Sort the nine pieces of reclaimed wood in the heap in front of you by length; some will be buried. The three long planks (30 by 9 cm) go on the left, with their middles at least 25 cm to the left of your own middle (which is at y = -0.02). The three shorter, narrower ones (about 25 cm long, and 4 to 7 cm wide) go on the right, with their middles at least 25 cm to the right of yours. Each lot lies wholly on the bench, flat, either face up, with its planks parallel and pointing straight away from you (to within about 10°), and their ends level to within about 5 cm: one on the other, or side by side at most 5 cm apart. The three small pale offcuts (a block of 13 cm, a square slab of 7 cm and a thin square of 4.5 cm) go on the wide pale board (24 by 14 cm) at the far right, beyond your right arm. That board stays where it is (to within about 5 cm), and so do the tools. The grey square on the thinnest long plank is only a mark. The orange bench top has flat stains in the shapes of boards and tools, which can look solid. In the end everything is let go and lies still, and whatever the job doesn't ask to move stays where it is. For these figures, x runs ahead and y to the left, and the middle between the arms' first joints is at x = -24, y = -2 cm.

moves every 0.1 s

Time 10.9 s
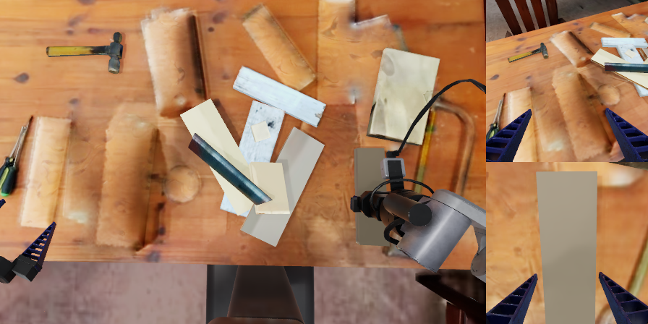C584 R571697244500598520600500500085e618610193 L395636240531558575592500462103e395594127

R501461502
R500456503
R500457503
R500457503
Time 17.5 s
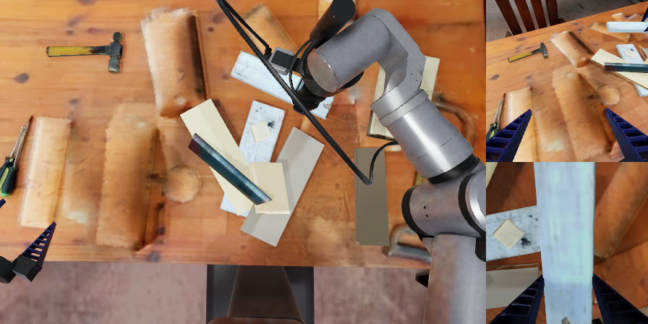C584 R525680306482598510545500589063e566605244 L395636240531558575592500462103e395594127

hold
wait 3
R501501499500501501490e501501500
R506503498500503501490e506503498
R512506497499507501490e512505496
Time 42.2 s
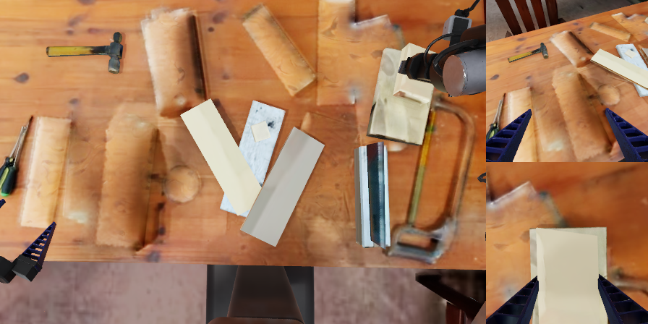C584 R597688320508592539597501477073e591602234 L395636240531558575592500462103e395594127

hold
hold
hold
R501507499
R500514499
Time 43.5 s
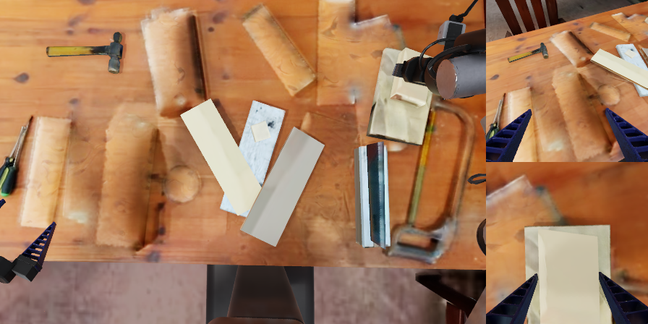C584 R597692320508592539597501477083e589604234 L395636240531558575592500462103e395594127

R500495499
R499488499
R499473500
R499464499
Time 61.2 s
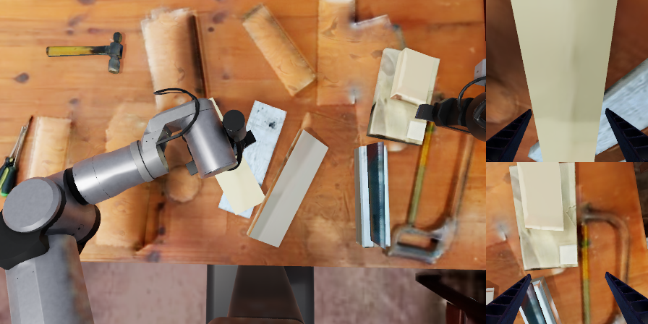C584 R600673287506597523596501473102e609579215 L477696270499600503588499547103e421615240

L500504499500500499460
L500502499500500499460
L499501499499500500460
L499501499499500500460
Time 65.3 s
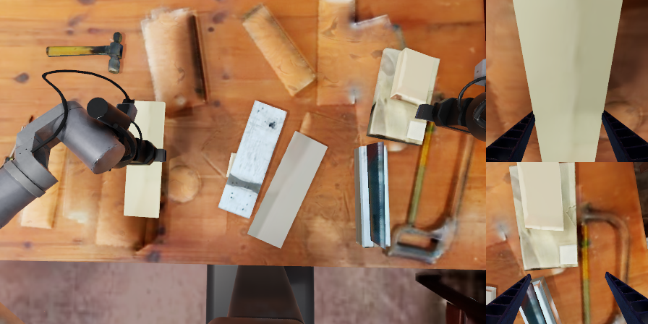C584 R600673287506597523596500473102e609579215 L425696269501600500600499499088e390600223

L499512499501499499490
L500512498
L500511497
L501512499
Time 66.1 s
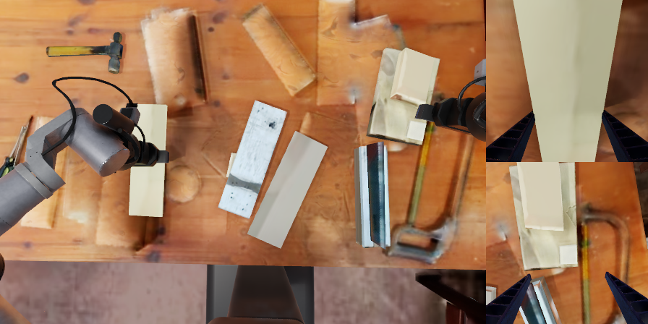C584 R600673287506597523596500473102e609579215 L425703268502600501600498500095e391603223

L500501499500500500514
hold
hold
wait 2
L500494500
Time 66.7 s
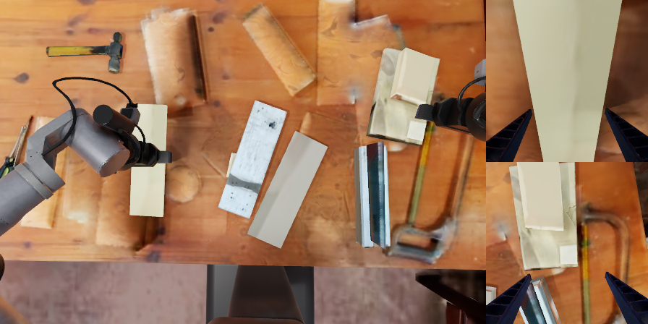C584 R600673287506597523596500473102e609579215 L425703268502600501600498500103e391603223

L500487500
L501473502
L502464502
L502461503
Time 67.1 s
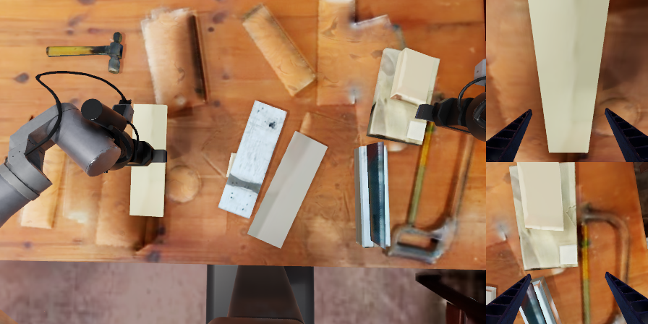C584 R600673287506597523596500473102e609579215 L425693268502600500600498500103e389597222

L501462502
L501461502
L502461502
L502476502
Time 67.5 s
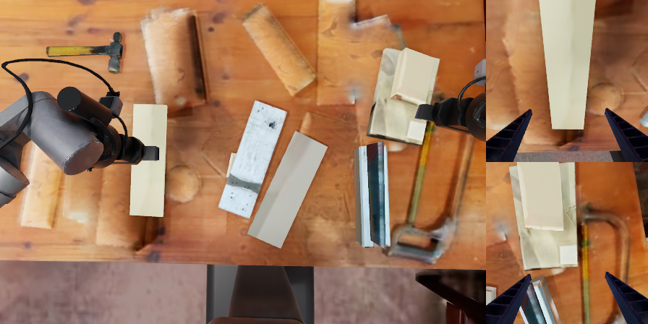C584 R600673287506597523596500473102e609579215 L425678268502600501600498500103e387591220

L501492503
hold
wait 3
L507500502500501500500e503501504
L523504507501503499500e510505513
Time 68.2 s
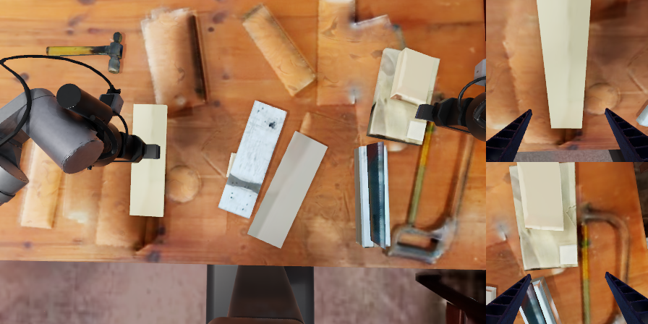C584 R600673287506597523596500473102e609579215 L428678269502600501600498499103e389591222

L544510513502505498500e520508523
L563513516504506497500e532510532
L577512516505508498500e542508536
L585511512506511499500e552506537
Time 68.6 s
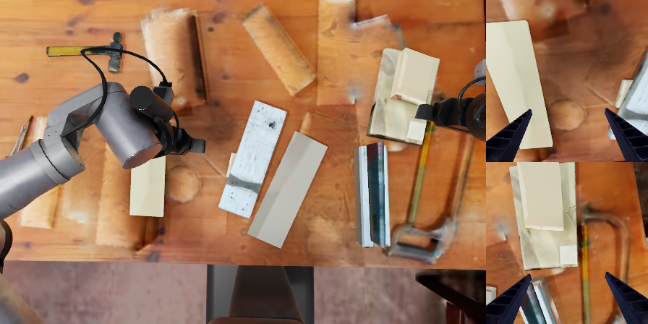C584 R600673287506597523596500473102e609579215 L455683275506600506599495489103e403594234

L588509508507512499500e558502534
L584508501507512500500e561499528
L575506497508511501500e559496521
L562505494507510502500e553495514
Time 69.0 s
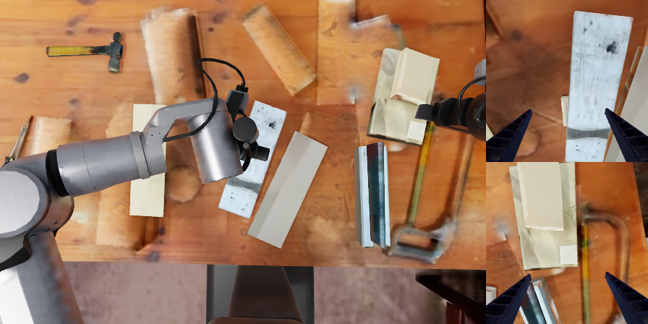C584 R600673287506597523596500473102e609579215 L488686275507599515596497472103e425594245

L545504494506508502500e541495508
L526502497504505501500e524496503
L509501499e508498501
hold
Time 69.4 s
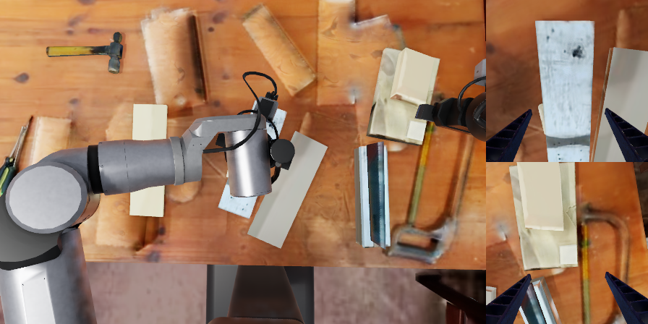C584 R600673287506597523596500473102e609579215 L498687274507598519594500466103e435593247

hold
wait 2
L499506499
L499512498
L498511497
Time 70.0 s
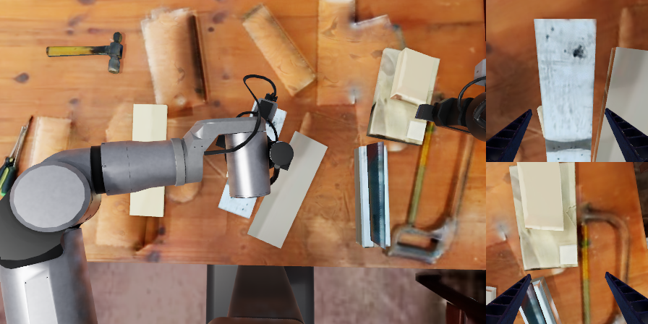C584 R600673287506597523596500473102e609579215 L497689274507598520594500466103e436594247

L498511498
L499513499
L498516497500499501500
L499516498
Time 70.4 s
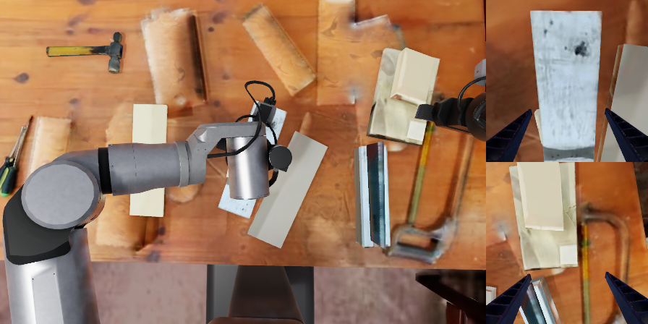C584 R600673287506597523596500473102e609579215 L497694273506598520594501467103e436597247

L499516498
L499514499
L499511499
L499508500
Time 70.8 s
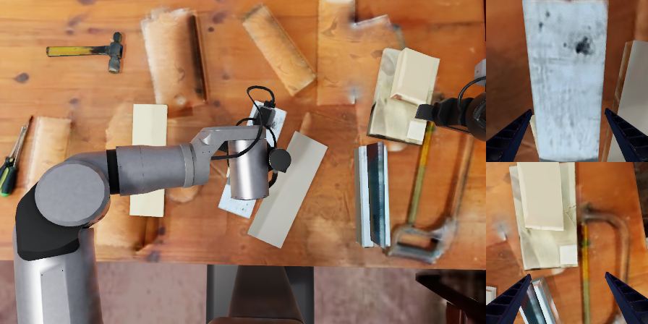C584 R600673287506597523596500473102e609579215 L497699273506598520594501467103e437600247

L499505500500500500460
L499502500500500500460
L500501499500500500460
L500501499500500500460
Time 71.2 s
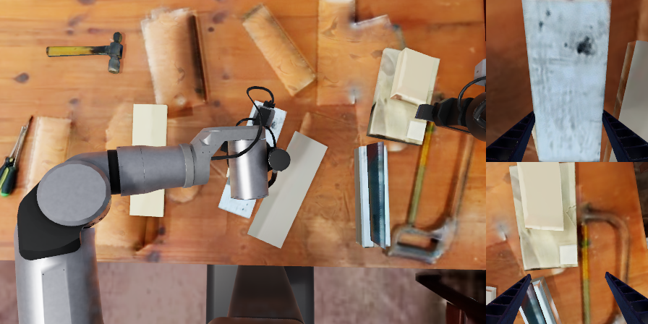C584 R600673287506597523596500473102e609579215 L497700273506598520594501467088e437600247

L500501499500500500460
L500501499499500500460
L500496499
L500491499
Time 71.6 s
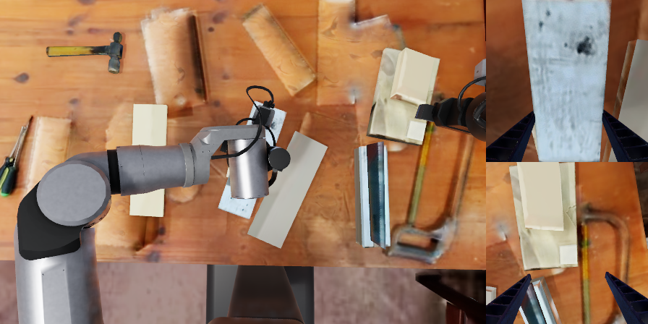C584 R600673287506597523596500473102e609579215 L497699273506598519594501467088e436599247

L493475502
L486462506501499500490
L474460512501496499490
L466464513500495498490
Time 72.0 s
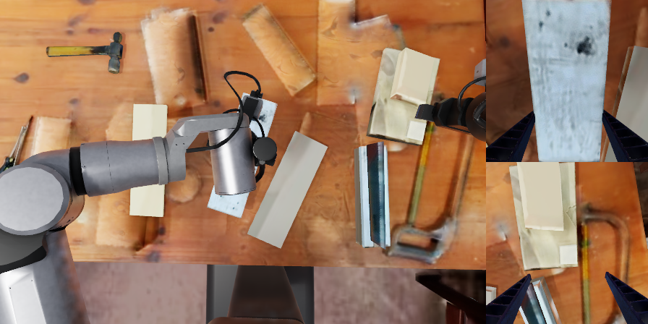C584 R600673287506597523596500473102e609579215 L488686276506598520596500471088e429592246

L476479509501497500490
L495492502
L504499498
hold
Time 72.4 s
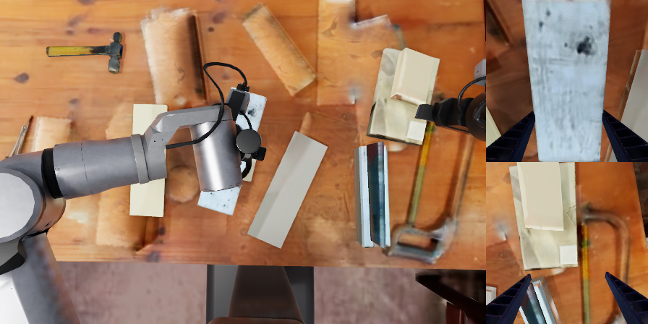C584 R600673287506597523596500473102e609579215 L485683277505598520596501472088e424589245

hold
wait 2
L492501503500499499490e493500498
L471506507500496499490e478500494
L443514510500492500490e461500487
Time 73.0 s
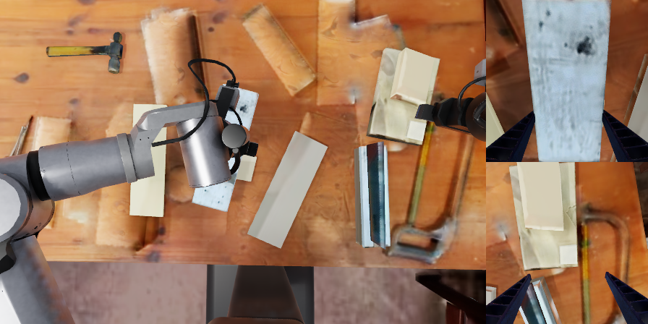C584 R600673287506597523596500473102e609579215 L477684280506597522597500476088e418589242

L420521506499489500490e449500478
L407523499499488500490e443498470
L404522489499488501490e446496464
L413518481499489501490e454495463
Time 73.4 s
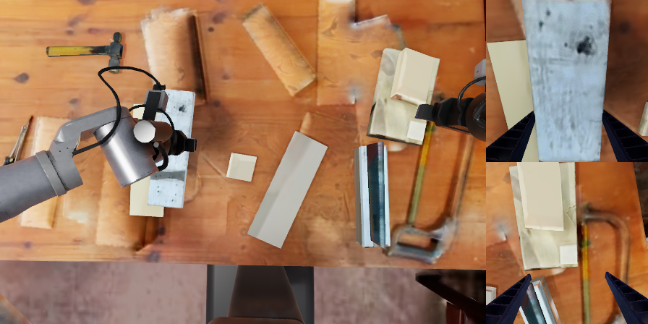C584 R600673287506597523596500473102e609579215 L440692279501597522600500493088e398588231

L431514479498491501490e465495468
L458509484499494500490e480496479
L485504492e492498491
L498502496
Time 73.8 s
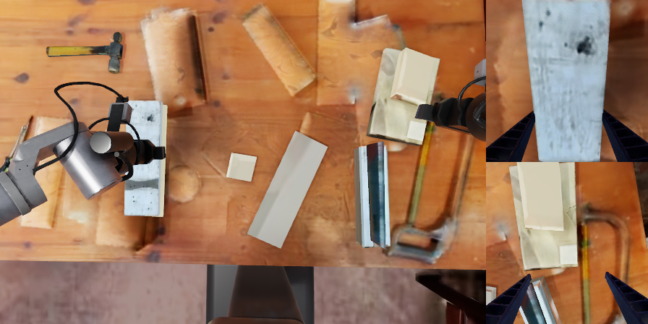C584 R600673287506597523596500473102e609579215 L425694274499598522600501500088e390586223

L501501498
L501501498
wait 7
L500506500
L500512500
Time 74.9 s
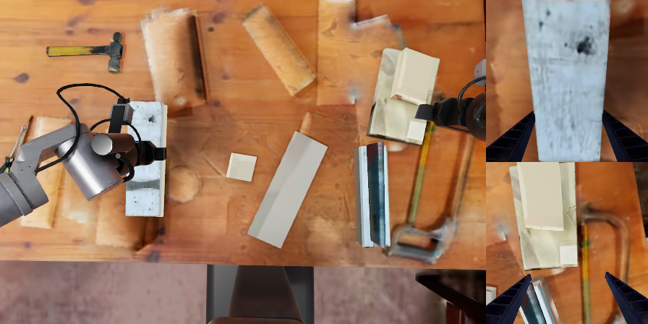C584 R600673287506597523596500473102e609579215 L426696274500598522600500500088e390587223

L499512500
L498509500
L499507501
L499504500499500501516
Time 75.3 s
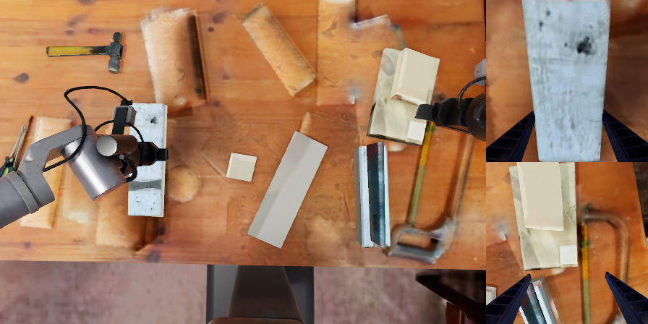C584 R600673287506597523596500473102e609579215 L426699274500598521600500500088e391589224

L499502500500500501516e498506499
L499500500500500500514e497505497
hold
hold
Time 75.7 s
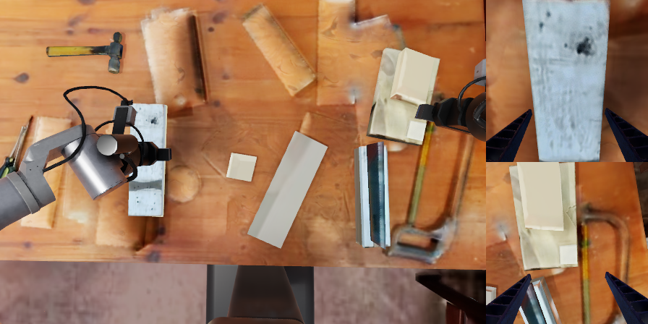C584 R600673287506597523596500473102e609579215 L426699274500598521600500500103e390590223

hold
hold
L499493500
L500486500
L502470502
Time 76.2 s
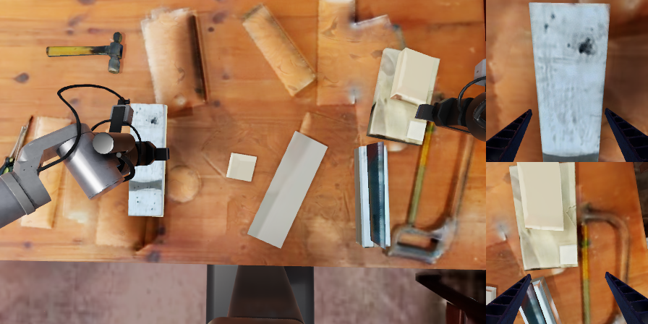C584 R600673287506597523596500473102e609579215 L425695273499598520600500501103e389588222

L502458501
L502452503
L502453502
L502472502
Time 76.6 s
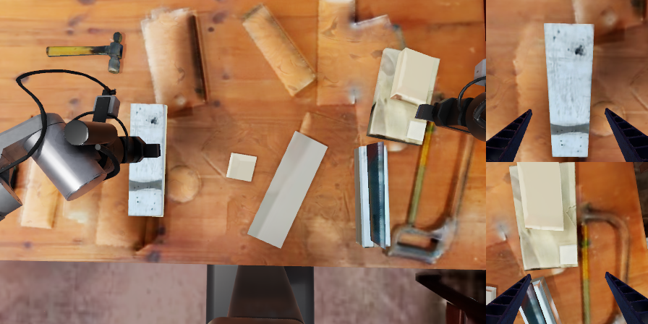C584 R600673287506597523596500473102e609579215 L425678274500598521600500501103e387580218

L502491502
hold
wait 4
L504500500e502500502
L513502502500502500500e506502509
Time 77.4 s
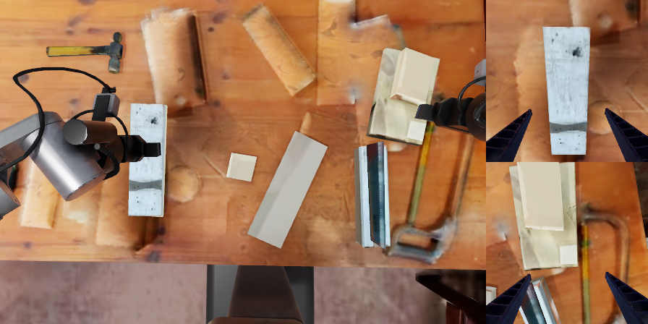C584 R600673287506597523596500473102e609579215 L427677274500598521600500500103e388580219

L527505505500504500500e512505517
L540507506499505500500e520508525
L552507506499507499500e527509530
L561507505500508499500e534509532
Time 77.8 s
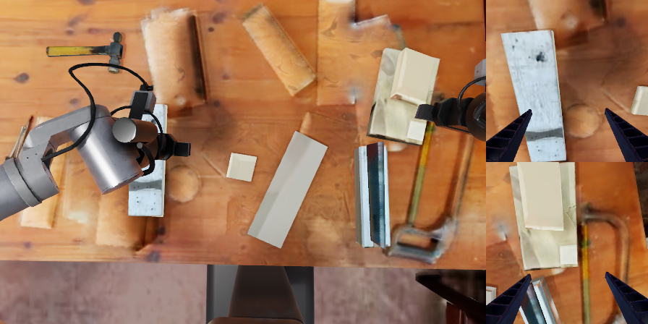C584 R600673287506597523596500473102e609579215 L445681276502598519600500491103e397583229

L568508501500509499500e540510533
L574509495500510500500e547511532
L576509489501510500500e552511529
L578508483501510499500e556510524
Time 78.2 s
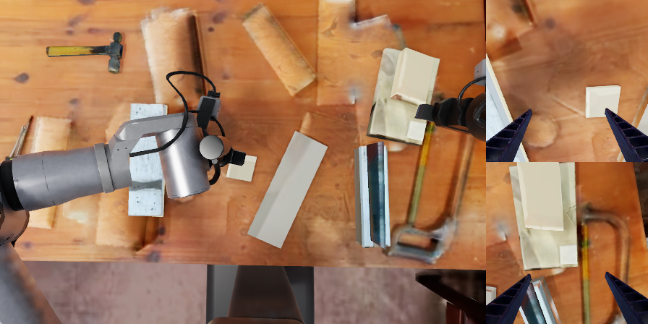C584 R600673287506597523596500473102e609579215 L476685272505598519597499477103e417587242

L575508476500510500500e558510519
L570508472501510500500e558510513
L564507469501509500500e555509507
L556506467501508500500e551508503
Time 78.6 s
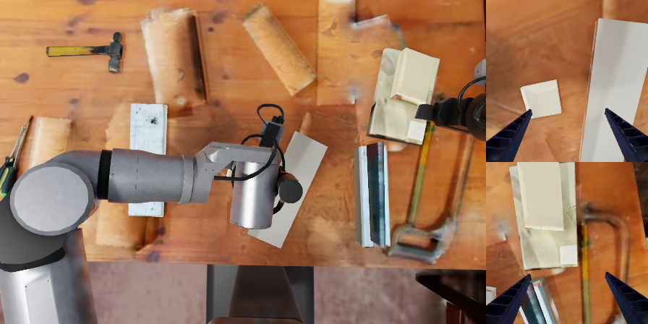C584 R600673287506597523596500473102e609579215 L503688260507598518593500464103e439591247

L548505469501507500500e545507499
L538504472501506500500e536506497
L527503479501504500500e526504497
L516502488e515502498
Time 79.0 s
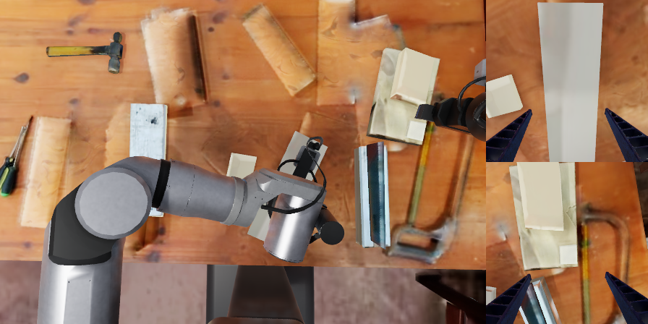C584 R600673287506597523596500473102e609579215 L517690249508598519590500457103e453594246

L506500497e505500499
L501499502
L500499502
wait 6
L501506501
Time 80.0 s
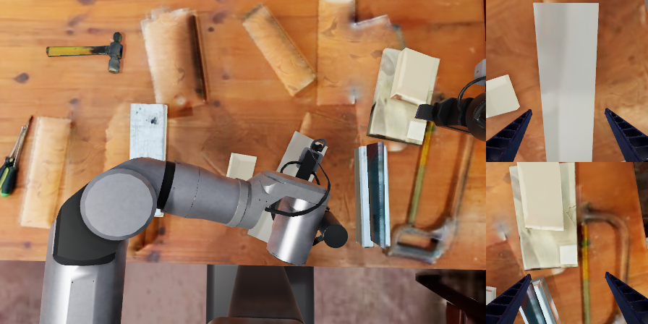C584 R600673287506597523596500473102e609579215 L518690249509598519590501457103e455594246

L501512502
L499516499
L499516499
L499514499
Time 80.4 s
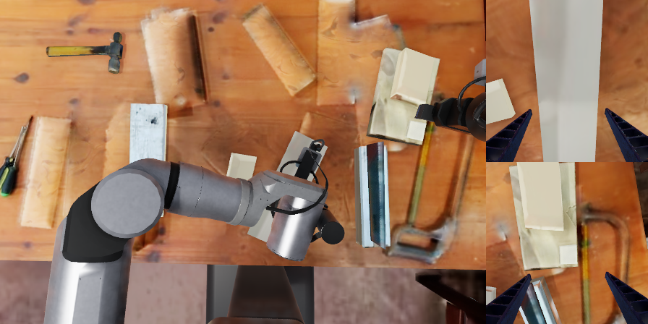C584 R600673287506597523596500473102e609579215 L518696250509598519590501457103e455597246

L499514499
L499516499
L499516498
L499512498
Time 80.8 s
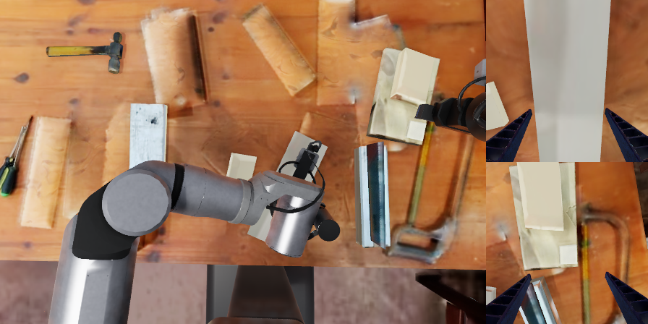C584 R600673287506597523596500473102e609579215 L518701250509598519590501457103e456600246

L500509498
L500505499500500500460
L499503499500500500460
L500502499500500500460
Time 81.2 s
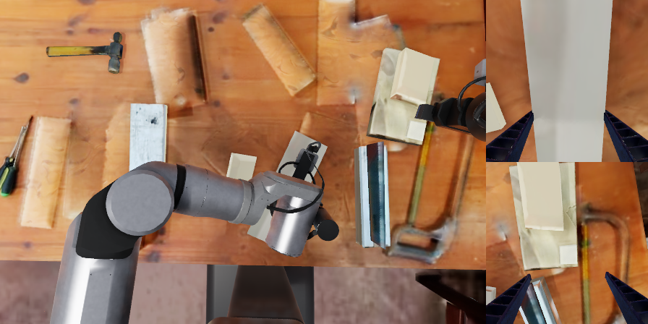C584 R600673287506597523596500473102e609579215 L518702250509598520590501457093e456601245

L500502498500500500460
L500502498500500500460
L499497498
L499492498
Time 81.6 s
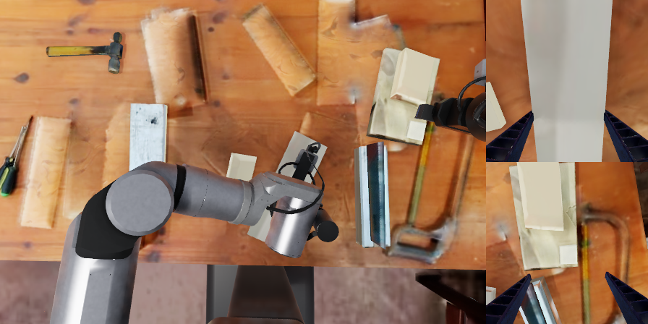C584 R600673287506597523596500473102e609579215 L518702250508598520590501457093e456600246

L497483502
L495477505
L489477510500498500490
L485479513
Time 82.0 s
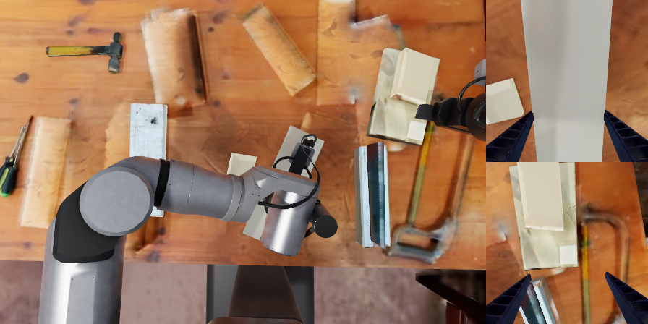C584 R600673287506597523596500473102e609579215 L514693253508598520591501459093e452596247

L490488509
L498496502
L502500497
L502500498
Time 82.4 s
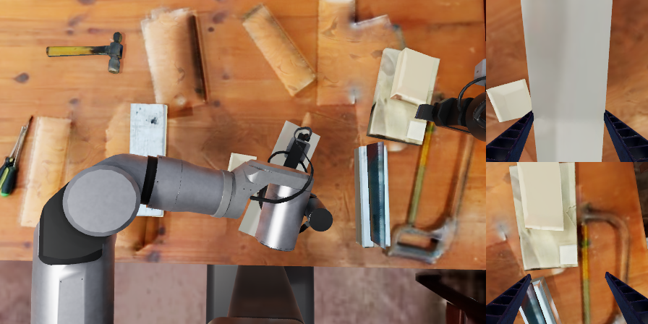C584 R600673287506597523596500473102e609579215 L512691255508598520591501459093e449594247

hold
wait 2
L497500502500499499490e496500500
L488500509499498499490e487498501
L473500519499496500490e475497502
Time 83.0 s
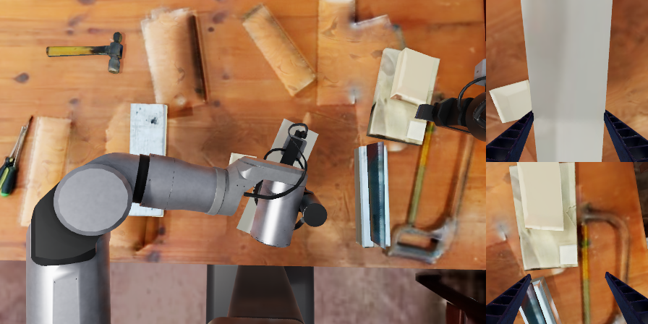C584 R600673287506597523596500473102e609579215 L510691257509598519592500460093e445593247

L458501526500494500490e464496501
L446502529500492500490e454495498
L435502529499491500490e447494494
L427502526499490500490e443493488
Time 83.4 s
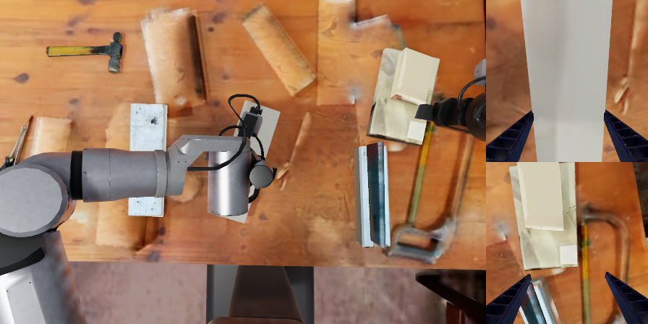C584 R600673287506597523596500473102e609579215 L487691269507598520596499471093e426590245

L420502521499489500490e441492482
L417502514499489500490e442491476
L417501508499489501490e445491471
L421500500499490501490e450491467
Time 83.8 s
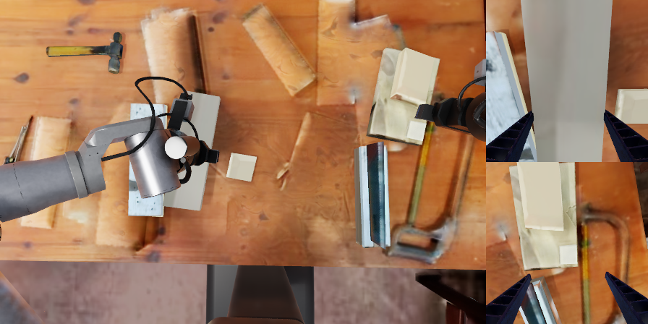C584 R600673287506597523596500473102e609579215 L454690275504598521599499485093e404586235

L427499494500491500490e456490465
L436499490500491500490e464490466
L447499489500493500490e473492471
L462499490500495500490e481494477
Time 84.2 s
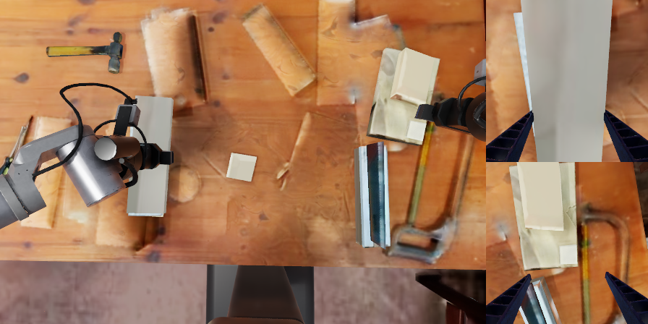C584 R600673287506597523596500473102e609579215 L429689272502598522600499496093e390583222

L477500493499496500490e489497486
L492501496e496499495
L497500499
L498500500
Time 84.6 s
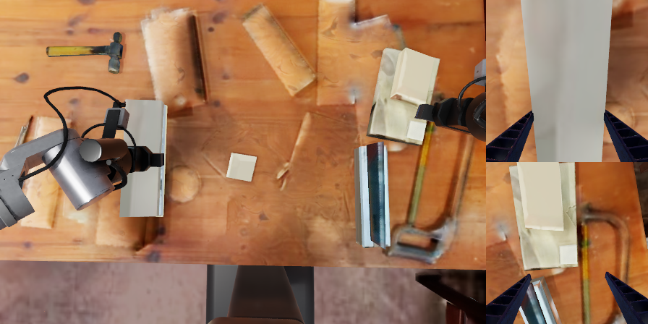C584 R600673287506597523596500473102e609579215 L426689270502598521600499498093e388582219

hold
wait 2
L499507500
L499512500
L499512498
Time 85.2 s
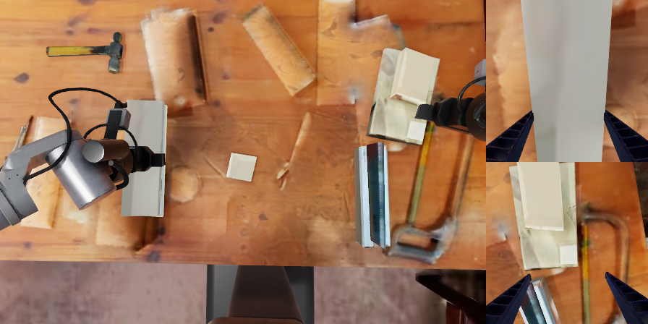C584 R600673287506597523596500473102e609579215 L426692270502598521600499498093e388583220

L499509499
L499507500e497510499
L498505499500500500514e497509498
L499502499500500500511
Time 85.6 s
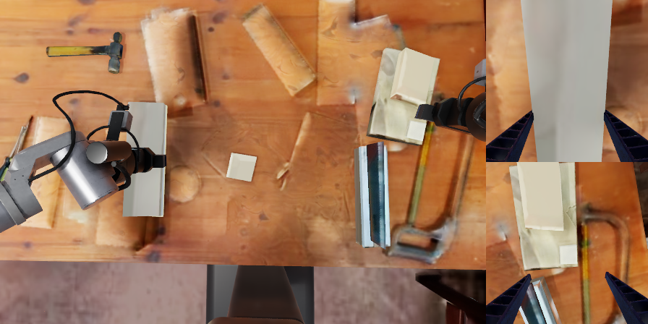C584 R600673287506597523596500473102e609579215 L426694270502598521600499498097e388586220

L499500500500500500510
hold
hold
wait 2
L500493500
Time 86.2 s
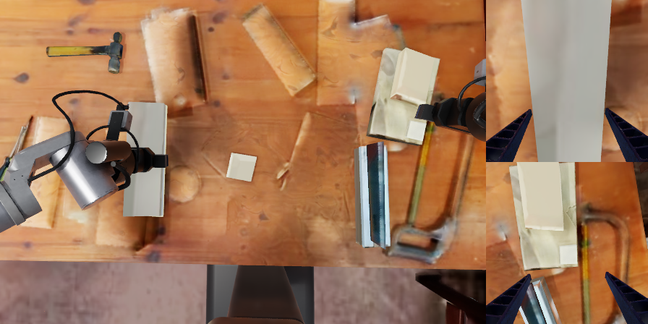C584 R600673287506597523596500473102e609579215 L425694270502598521600499498103e388585219

L500486500
L501476501
L501469500
L501466501
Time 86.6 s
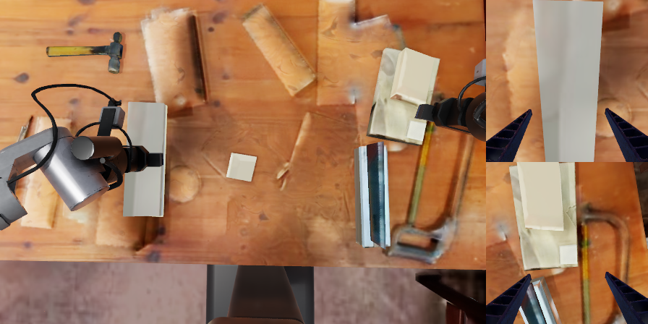C584 R600673287506597523596500473102e609579215 L425684270502598520600499499103e386581217

L501466501
L501480501
L501493501
hold
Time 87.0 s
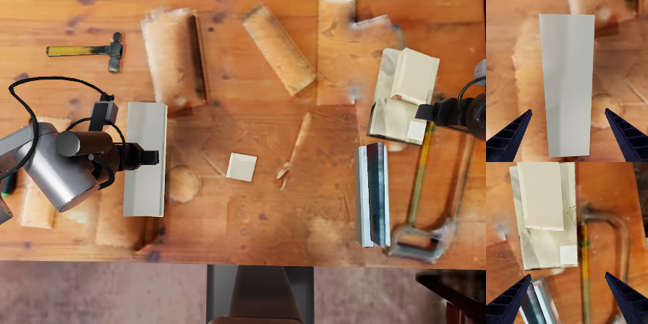C584 R600673287506597523596500473102e609579215 L425677270502598521600499498103e385578214

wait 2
R494501502500497500500e498501503
R476505508499491501500e493503511
R450510514499481501500e485505523
R427513517499473501500e476507531
